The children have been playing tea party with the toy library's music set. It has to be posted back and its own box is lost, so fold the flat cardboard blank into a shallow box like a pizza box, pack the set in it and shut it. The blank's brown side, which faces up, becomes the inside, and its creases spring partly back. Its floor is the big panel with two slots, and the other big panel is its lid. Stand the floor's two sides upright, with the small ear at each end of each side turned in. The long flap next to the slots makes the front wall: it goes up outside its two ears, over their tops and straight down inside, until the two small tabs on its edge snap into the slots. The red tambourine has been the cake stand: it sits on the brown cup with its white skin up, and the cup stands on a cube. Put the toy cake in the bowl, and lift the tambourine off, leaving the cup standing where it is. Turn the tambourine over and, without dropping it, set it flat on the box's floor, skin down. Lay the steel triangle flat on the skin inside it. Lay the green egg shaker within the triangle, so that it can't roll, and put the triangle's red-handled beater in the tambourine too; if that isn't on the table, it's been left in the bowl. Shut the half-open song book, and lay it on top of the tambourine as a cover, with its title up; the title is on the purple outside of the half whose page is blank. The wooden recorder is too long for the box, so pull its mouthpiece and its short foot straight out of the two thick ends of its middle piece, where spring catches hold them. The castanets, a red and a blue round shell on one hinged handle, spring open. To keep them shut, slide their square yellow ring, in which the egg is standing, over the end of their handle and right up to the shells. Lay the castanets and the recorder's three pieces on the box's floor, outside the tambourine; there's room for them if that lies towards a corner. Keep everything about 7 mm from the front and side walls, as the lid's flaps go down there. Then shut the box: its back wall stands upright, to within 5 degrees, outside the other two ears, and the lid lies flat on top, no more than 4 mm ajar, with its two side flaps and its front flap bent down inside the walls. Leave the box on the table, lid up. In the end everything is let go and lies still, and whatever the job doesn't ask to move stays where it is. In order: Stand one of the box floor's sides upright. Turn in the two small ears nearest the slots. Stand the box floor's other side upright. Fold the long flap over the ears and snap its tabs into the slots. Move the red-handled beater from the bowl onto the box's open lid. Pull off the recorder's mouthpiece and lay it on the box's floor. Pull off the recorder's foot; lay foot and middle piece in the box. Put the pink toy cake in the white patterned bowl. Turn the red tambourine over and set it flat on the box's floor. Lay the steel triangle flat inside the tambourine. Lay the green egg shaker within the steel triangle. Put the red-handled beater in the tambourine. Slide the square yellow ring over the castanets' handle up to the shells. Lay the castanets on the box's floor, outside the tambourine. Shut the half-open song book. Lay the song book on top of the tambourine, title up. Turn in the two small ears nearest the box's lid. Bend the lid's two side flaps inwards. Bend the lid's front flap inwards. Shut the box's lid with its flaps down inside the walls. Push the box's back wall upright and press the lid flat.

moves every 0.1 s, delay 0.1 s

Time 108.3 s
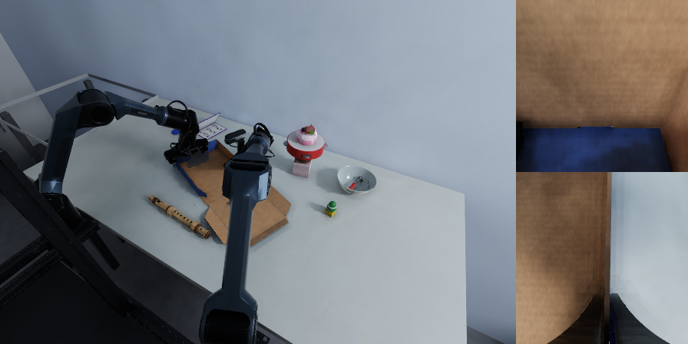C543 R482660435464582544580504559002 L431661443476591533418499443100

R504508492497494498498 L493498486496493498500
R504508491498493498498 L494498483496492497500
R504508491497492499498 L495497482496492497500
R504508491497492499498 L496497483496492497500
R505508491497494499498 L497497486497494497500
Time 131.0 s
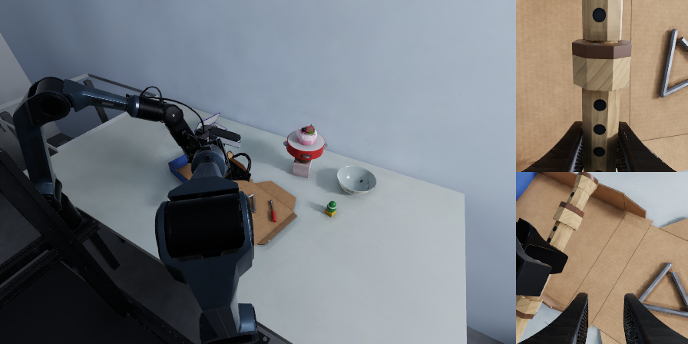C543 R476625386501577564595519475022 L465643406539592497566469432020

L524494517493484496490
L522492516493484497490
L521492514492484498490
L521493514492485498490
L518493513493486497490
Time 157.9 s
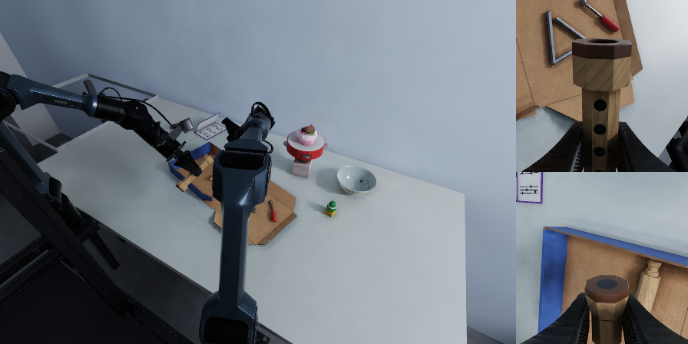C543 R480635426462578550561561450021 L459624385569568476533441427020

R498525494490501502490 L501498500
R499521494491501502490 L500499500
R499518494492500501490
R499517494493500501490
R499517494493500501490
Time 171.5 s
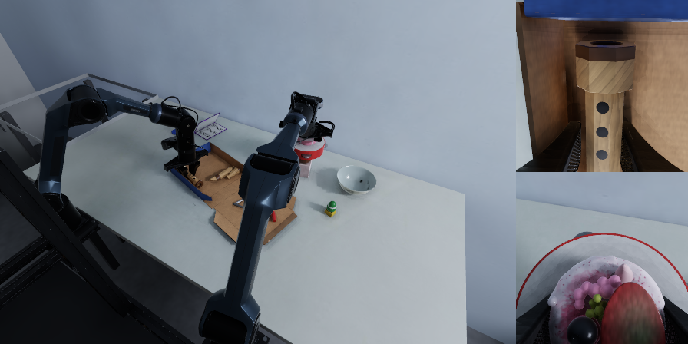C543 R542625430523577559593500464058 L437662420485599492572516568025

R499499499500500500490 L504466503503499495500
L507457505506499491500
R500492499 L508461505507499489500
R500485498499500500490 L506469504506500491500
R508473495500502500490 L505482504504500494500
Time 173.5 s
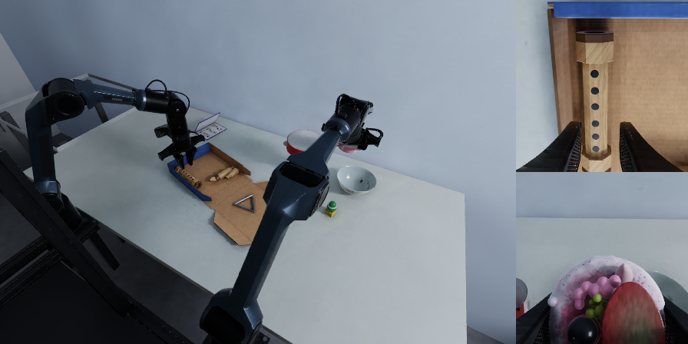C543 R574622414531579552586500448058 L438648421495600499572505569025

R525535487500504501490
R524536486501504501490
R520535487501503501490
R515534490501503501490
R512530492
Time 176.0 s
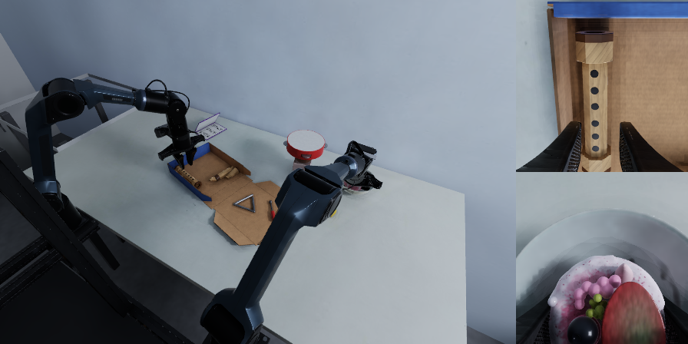C543 R583655407534580550583501444058 L438648421495600499572504569025

R502503499
R501502500
hold
hold
hold
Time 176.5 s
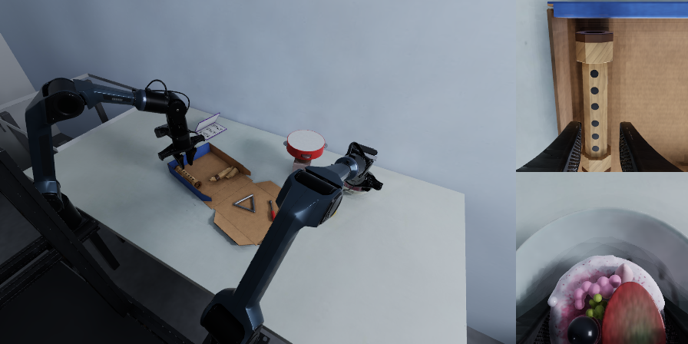C543 R584656406534580550582501443058 L438648421495600499572504569025

R501501499499501500515
R501501500499501500515
R500500500499500500510
R499500499
R499491498
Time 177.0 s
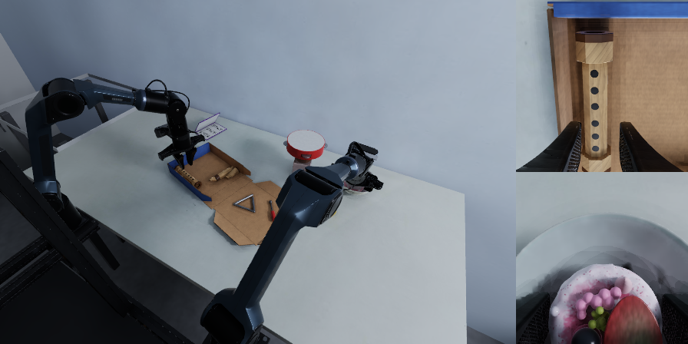C543 R584655407534579551582501443071 L438648421495600499572504569025

R499482498
R498468498
R497456498500501500500
R491449500505504500500
R484449502509508501500
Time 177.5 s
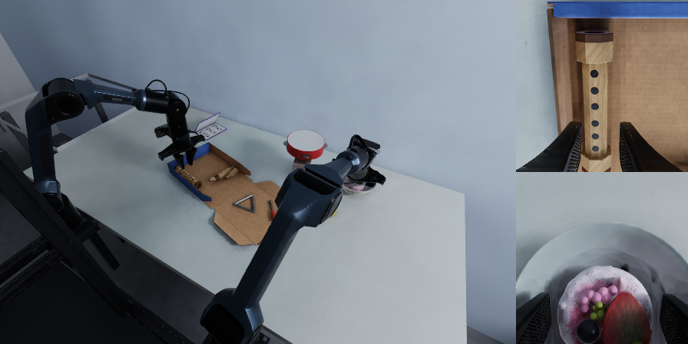C543 R584646406533580550581502442071 L438648421495600499572504569025

R474456501513511503500
R466462501516513505500
R462467500518514506500
R462468499520514506500
R465472501521514507500
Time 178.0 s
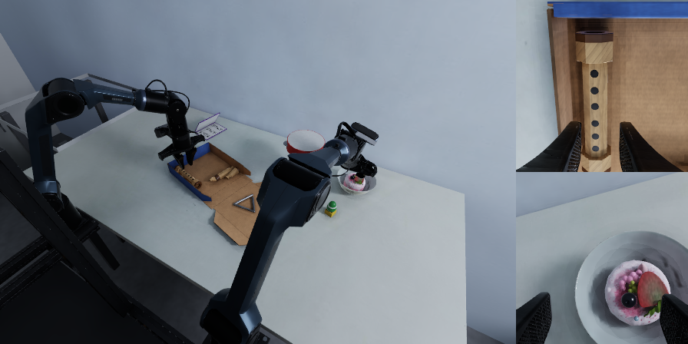C543 R573634405537574556570518430071 L438648421495600499572504569025

R467476504521513507500
R470481507521512508500
R471484508522512508500
R472486507522511509500
R471485507522510509500
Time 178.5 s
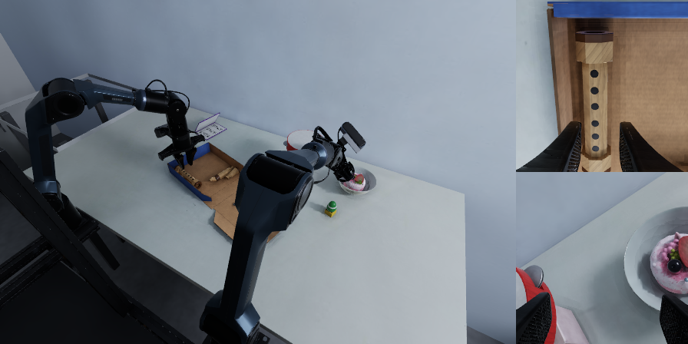C543 R560628406542561567548548427071 L438648421495600499572504569025

R471485504522508509500
R471484503522508510500
R471484500522509512500
R471483498523508512500
R472484496523508512500
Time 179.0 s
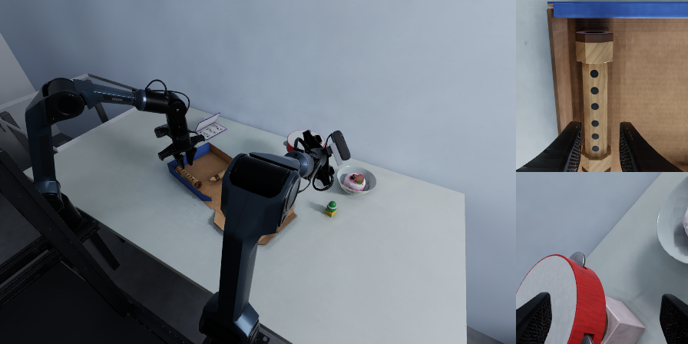C543 R549625406544547576530572438071 L438648421495600499572504569025

R473485495523507512500
R475491499522506513500
R478497502522505514500
R479502505522503513500
R480506506520502512500
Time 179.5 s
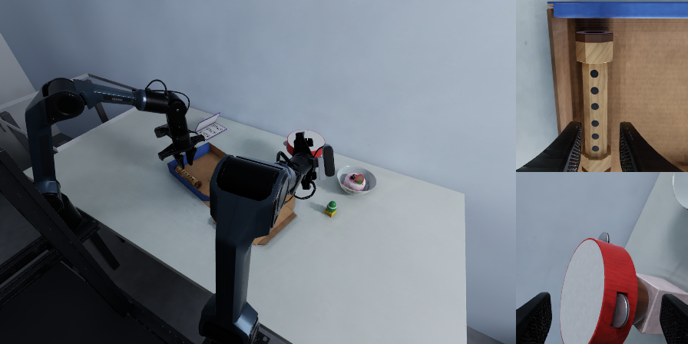C543 R541624405545532583510591460071 L438648421495600499572504569025

R483506506515500509500
R484504505512499507500
R485502504510498506500
R485502503509498505500
R486503503508498505500
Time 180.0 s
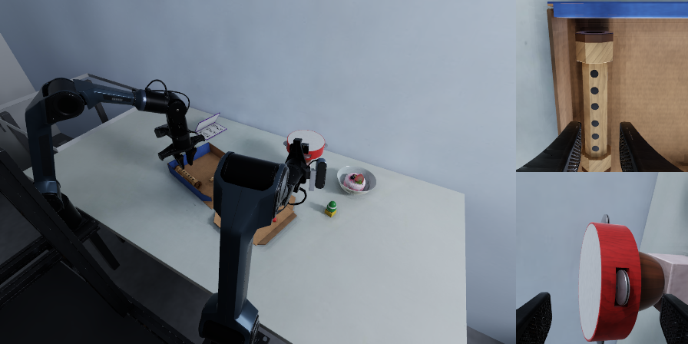C543 R537627406544522587498597476071 L438648421495600499572504569025

R487502502507498504500
R487502502507498504500
R487502502507498504500
R489501502505498503500
R491499501503498501500
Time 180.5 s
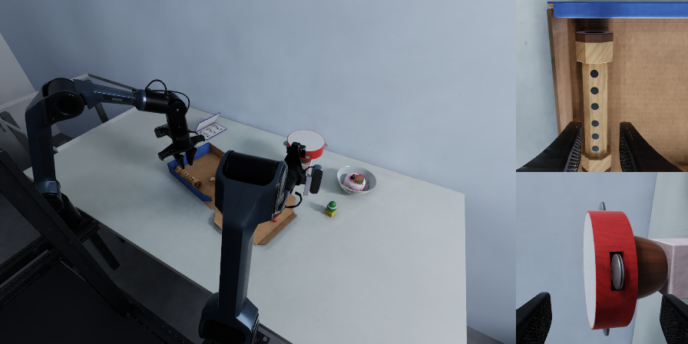C543 R534628407543517589492599485071 L438648421495600499572504569025

R493499501
R494499501
R494499501
R493499501
R495499501
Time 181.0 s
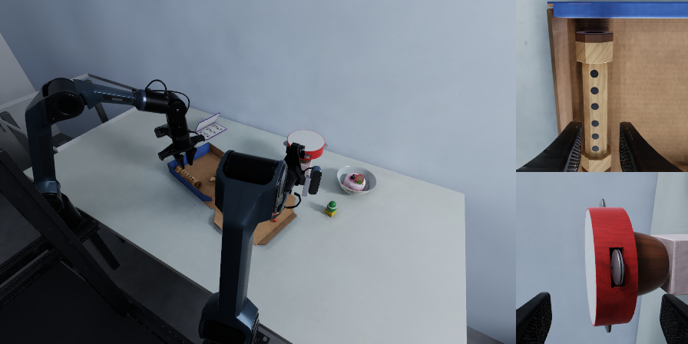C543 R533628407543516589492599486071 L438648421495600499572504569025

R496499501
hold
hold
hold
hold
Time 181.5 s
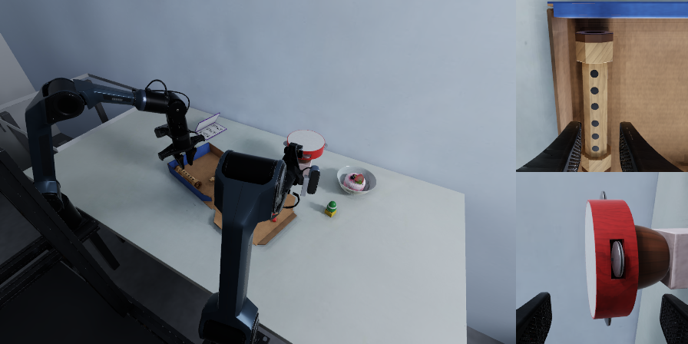C543 R532628407542516589492599486071 L438648421495600499572504569025

hold
R504500504500499500521
R507500508500497500521
R511499517500495500511
R514499522500495500500
R513501521499496501500
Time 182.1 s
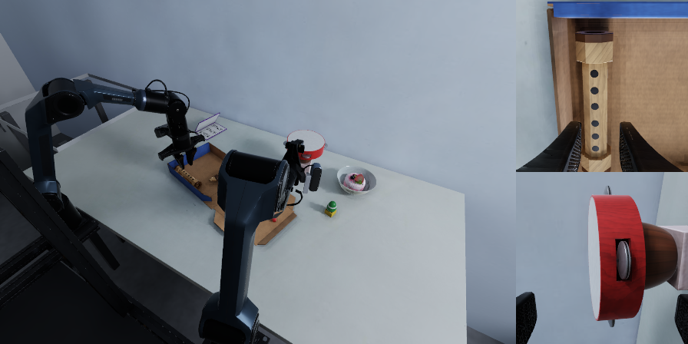C543 R534627411537515592494599487091 L438648421495600499572504569025

R511503518
R510504515
R509503512499500500500
R509503510
R509502509
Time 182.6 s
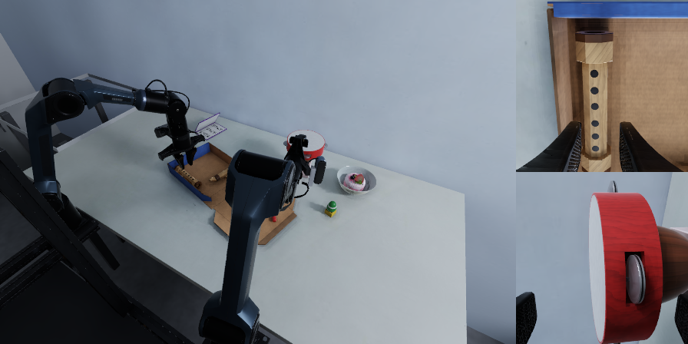C543 R536628418535515593494599486091 L438648421495600499572504569025

R508502507
R507502507
R507502508
R507502507
R506502505
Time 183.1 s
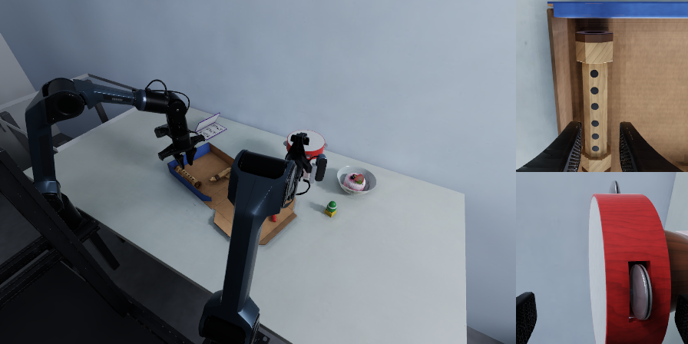C543 R537628420535515593494599486091 L438648421495600499572504569025

R505502502
R505502501
R505501501
R505501501
R504501500
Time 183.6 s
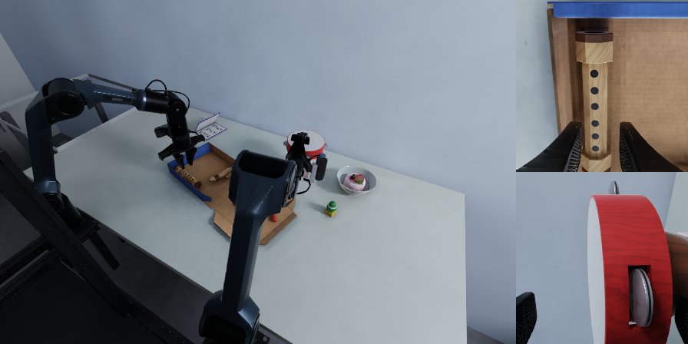C543 R538629421535515593494599486091 L438648421495600499572504569025

R503501500
hold
hold
hold
hold
R500500500500499500460 L501496501499498498510
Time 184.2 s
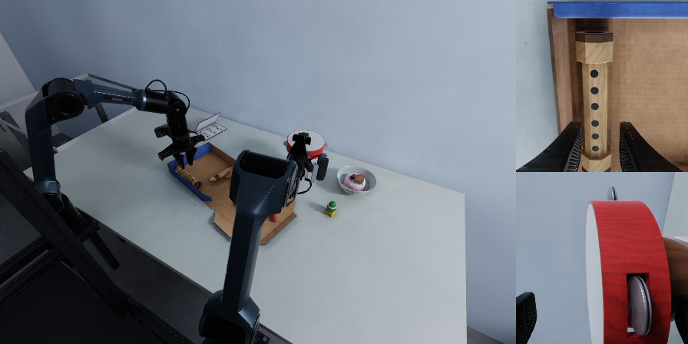C543 R538629421535516592494599486091 L438648421495600499572504569025

R499499499500499500460 L502491502497497495510
R499499499501499500460 L505480505495494490506
R499498498501500500463 L507470508493492485500
R499497497501500500476 L509465511492491482500
R498497497501500500488 L509464512492491481500
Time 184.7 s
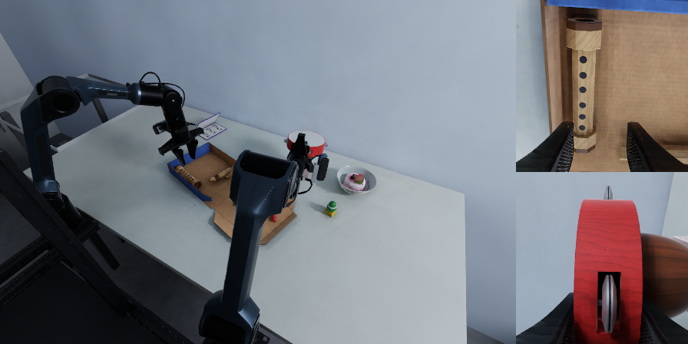C543 R538629421534516592493599485034 L440642423507600495567499574035

R498497496501500500488 L509466514492491480500
R498497495501500500488 L510467517492491480500
R498496495 L509466520493491479500
R498495495 L509465523494491478500
R498484496 L507466524496491478500
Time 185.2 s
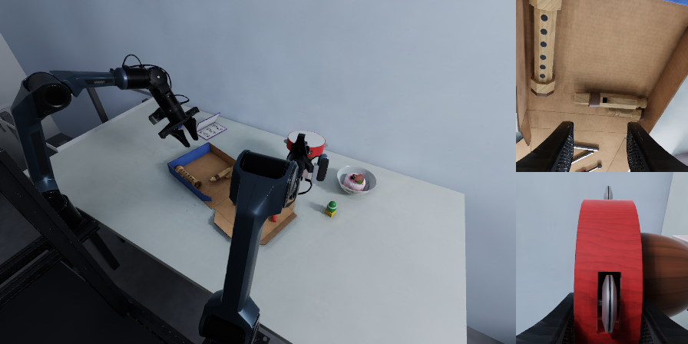C543 R538629420534516592493599485034 L445627432538592488552489585035

R499474497 L506467526497492477500
R498461499500499497490 L504472528499491478500
R496450501501498495490 L503475530501491478500
R493455507501496489490 L501481525502492483500
R489465510500494483490 L499488518502494488500
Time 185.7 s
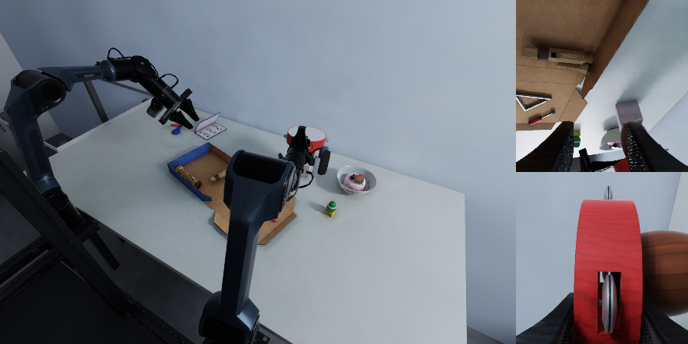C543 R538621420534519592494598482034 L447617442562578492538480590035

R486477513499493477490 L499495510501497493500
R484483514499492475490 L499499504500498497500
R482484516499491473490
R481486517499490473490
R481485516500491473490 L498501500
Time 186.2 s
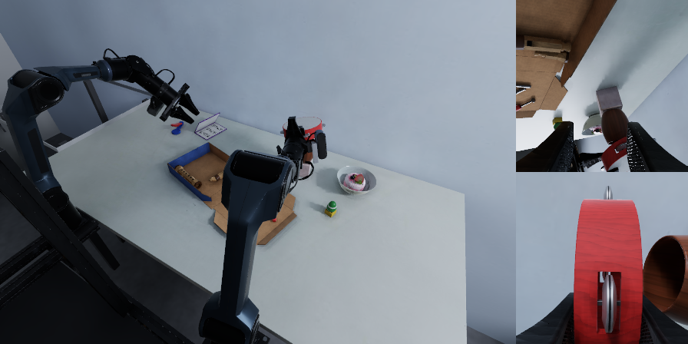C543 R534617425529516595526594476034 L447615445568573495533476591035

R480484516501491473490 L498501500
R480484515502491472490
R480484515502491472490
R479485515502491472490
R479485515503491473490
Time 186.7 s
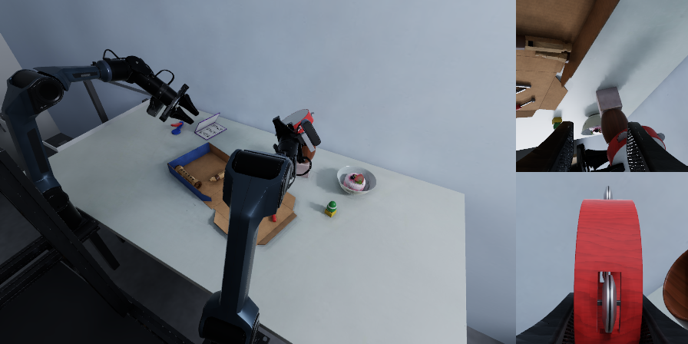C543 R528617430521512597559578477034 L447615445568573495532476592035

R478485514503491473490
R478485514504491473490
R478485513504491473490
R477484513505491473490
R477485512505492473490
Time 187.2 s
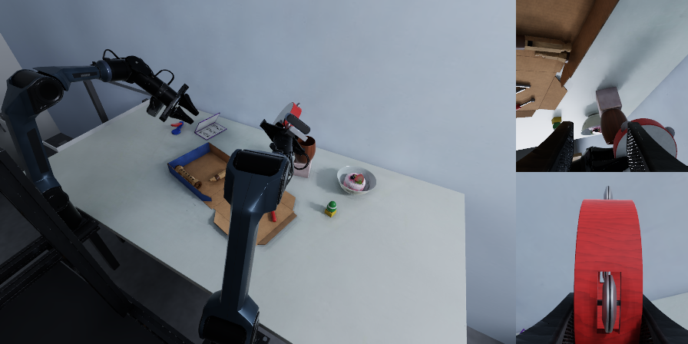C543 R522617436513509599584553485034 L447615445568573495532476592035

R476485512505492473490
R476485512506492473490
R476486511506492473490
R475486510507492473490
R475486510507492473490
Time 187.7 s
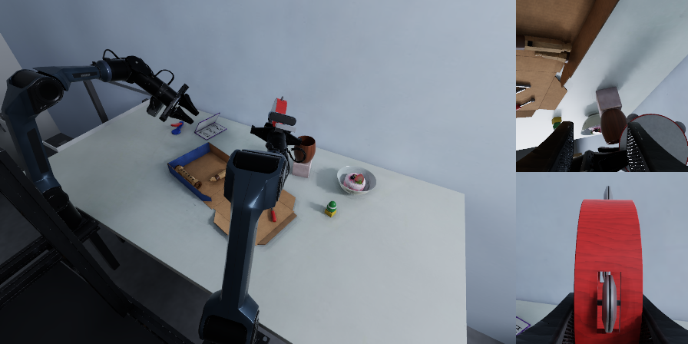C543 R515617440505505600598520495034 L447615445568573495532476592035

R475486510507492474490
R475486509507492474490
R474487509508492474490
R474487508509492474490
R473488508509492474490
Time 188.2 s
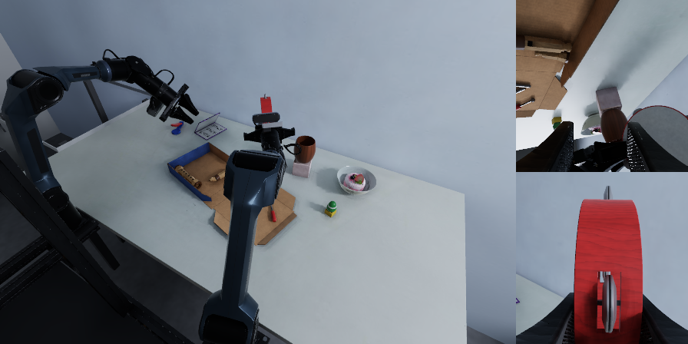C543 R509618443496503600599488504034 L447615445568573495532476592035

R474488507509492474490
R474488507510492475490
R473488506510492475490
R474488505510492477490
R477488504510493480490
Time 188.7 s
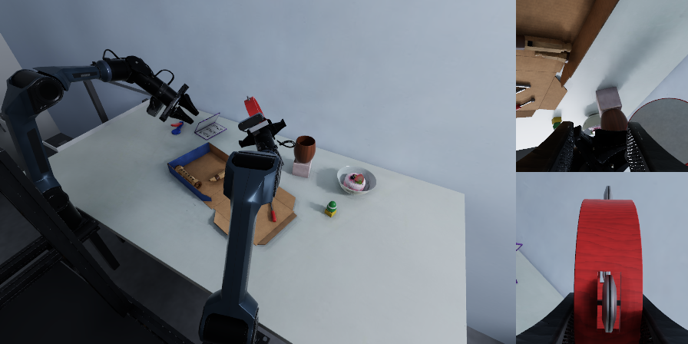C543 R500619447485500599587452513034 L447615445568573495532476592035

R479487503509494483490
R485487502508495489490
R486486502507496491490
R486487501507496492490
R485487501507496491490
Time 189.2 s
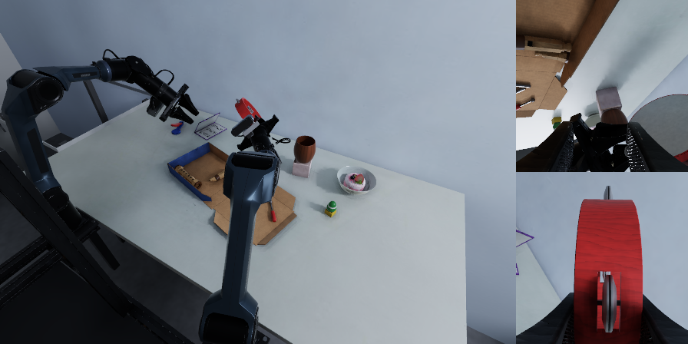C543 R497620448480499598576437515034 L447615445568573495532476592035

R483488501508495490490
R484487501507496491490
R487486501507496495490
R490486500506497498490
R493486500505498500490
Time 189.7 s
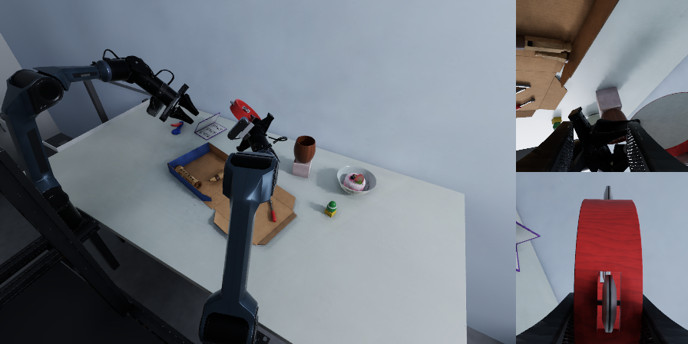C543 R493620449476499597568428516034 L447615445568573495532476592035

R493486499505498500490
R494486499504498500490
R494486499504498501490
R494487499504499501490
R495490499503499500490
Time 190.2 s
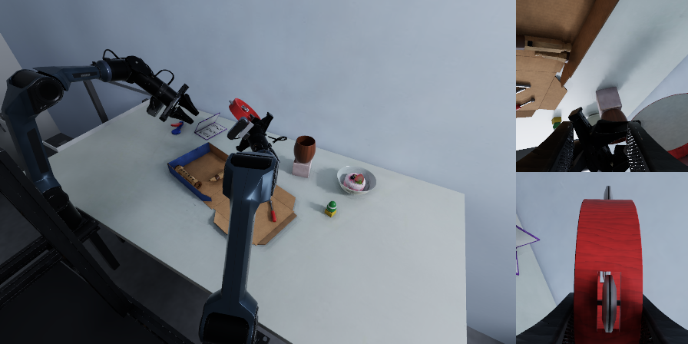C543 R493619449475497597568428515034 L447615445568573495532476592035

R498492500
R501494500
R502496500
R501498500
hold
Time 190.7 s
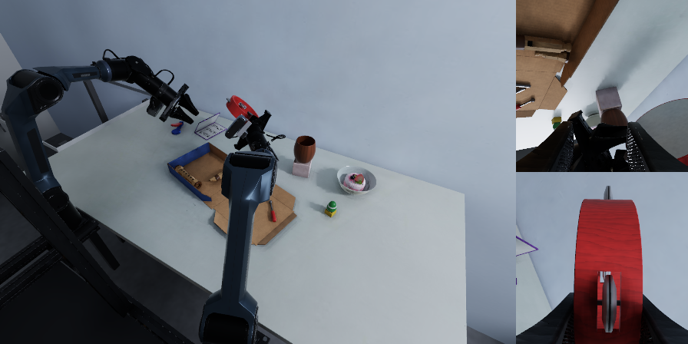C543 R491617449474495596567427514034 L447615445568573495532476592035

hold
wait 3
R494503502502499493490
R488506504505497485490
R483507504507496479490
R478511504508494476490
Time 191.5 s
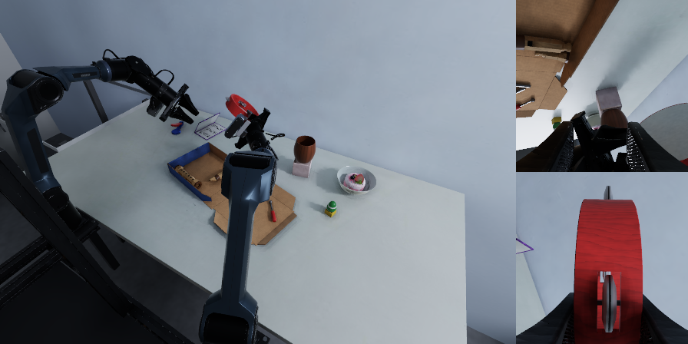C543 R490616450472493596559420511034 L447615445568573495532476592035

R476513503508493475490
R475513502508493475490
R476513501509493475490
R476513501509493476490
R476514500510493476490
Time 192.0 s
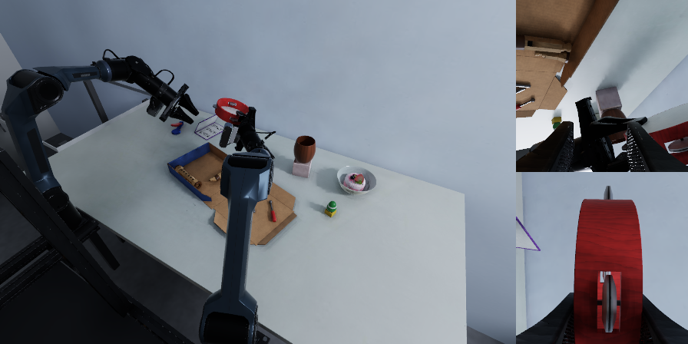C543 R482618451463493593531405505034 L447615445568573495532476592035

R476514500510494476490
R476514500510494477490
R478514499509494479490
R483512499507495483490
R486512499506495486490
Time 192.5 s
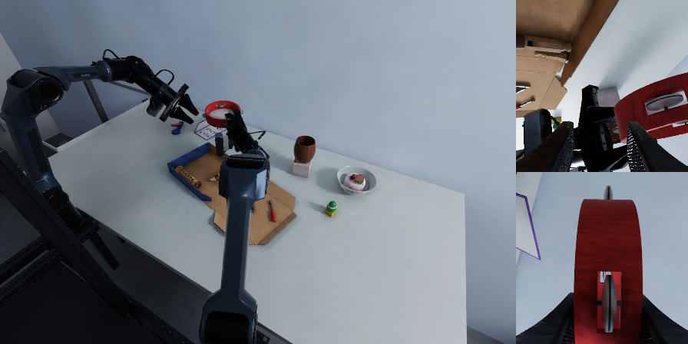C543 R473620451453493588500400492034 L447615445568573495532476592035

R488511499505496488490
R488511499505496489490
R488511499504496489490
R490510499503497492490
R491511498503497493490
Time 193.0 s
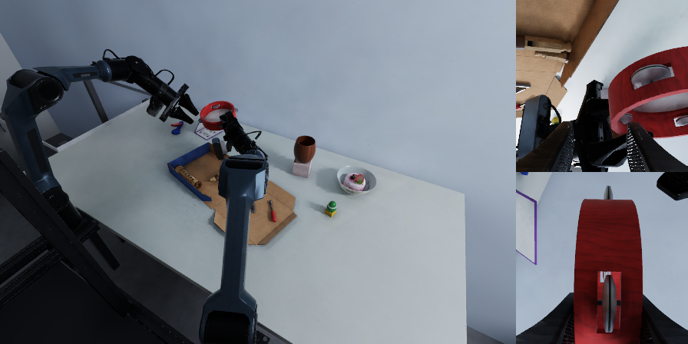C543 R470621451448494585486402484034 L447615445568573495532476592035

R491511498503497492490
R493510499502498494490
R494509499500498496490
R496508499
R497508499
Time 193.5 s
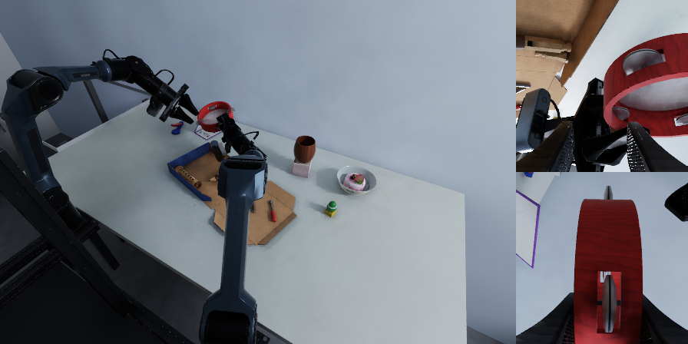C543 R468622451447494584481404481034 L447615445568573495532476592035

R498508499
R498508500
R498507500
R499505500
R499502500
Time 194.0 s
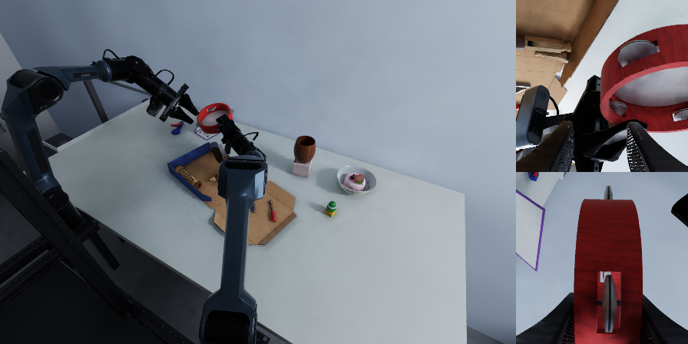C543 R468624451446495584480404481034 L447615445568573495532476592035

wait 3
L503503500
L506505499499499499500
L512511499499498498500
L517516499498496497500
L522520498498496498500
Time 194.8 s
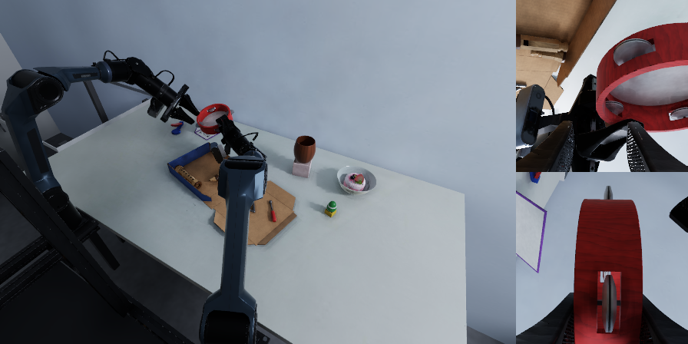C543 R468624451445495584480404482034 L448617445570571497529475593035

L522521498498497498500
L518519498
L516517498
L514514499
L512513498
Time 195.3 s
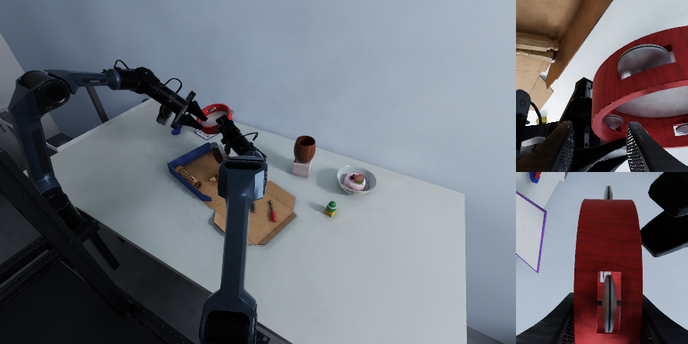C543 R468624451445495584480404482034 L454622445571570499525476594035

L511512498
L511510499
L511510499
L511509499
L510507499
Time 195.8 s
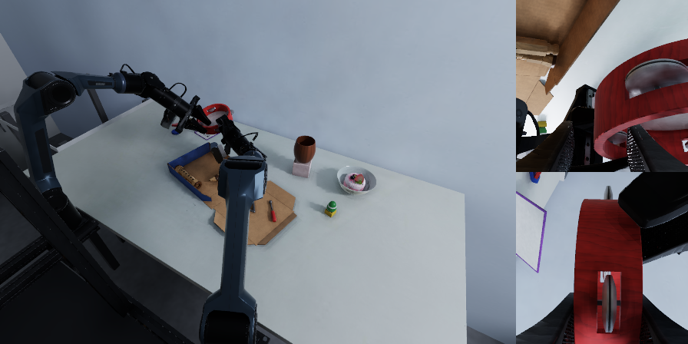C543 R468624451445495584480404482034 L457626445571570498526477594035

L508504499
L507502500
L506501500
L506501500
L505501500
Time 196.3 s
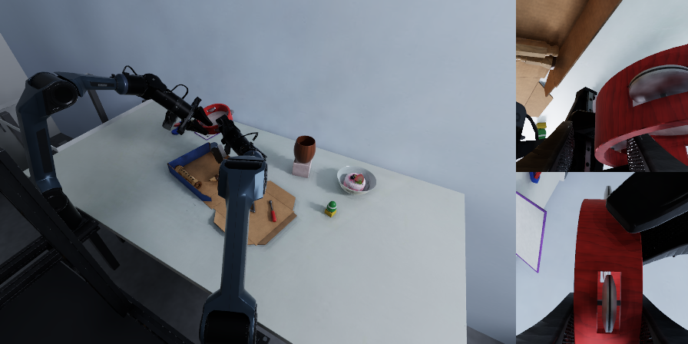C543 R468624451445495584480404482034 L458627445571570498526477594035

L504501500
L503501500
hold
hold
hold
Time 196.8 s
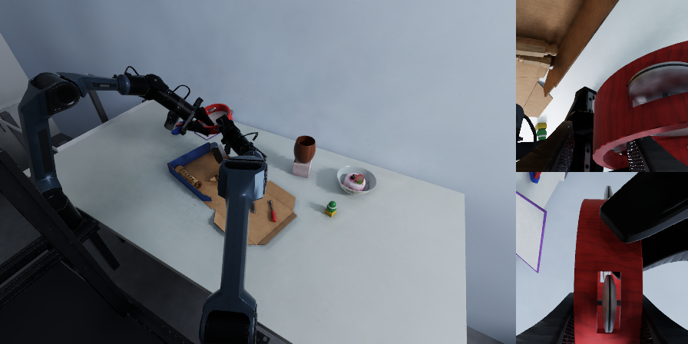C543 R468624451445495584480404482034 L459627445571570498526477594035

hold
L500500500500499500464
L500500500500499500464
L500500500500499500479
L499499502499499500493
L498500503499498500493
